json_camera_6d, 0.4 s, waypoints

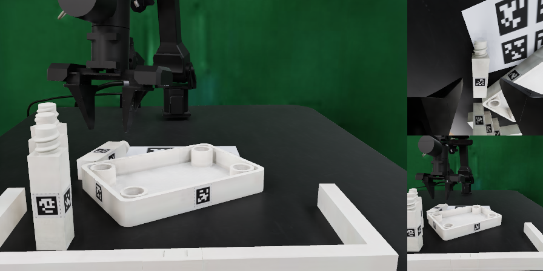R -147 -19 688, -4 99 10, 96 7 -26, 56. Camera 230, 1 -96 -26
{"arm": {"position": [-0.147, -0.019, 0.688], "rotation": [0.268, -0.085, 0.960, 0.962, 0.068, -0.263], "gripper": 0.056}}

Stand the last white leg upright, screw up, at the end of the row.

{"arm": {"position": [-0.148, 0.024, 0.695], "rotation": [0.270, -0.087, 0.959, 0.962, 0.068, -0.265], "gripper": 0.056}}
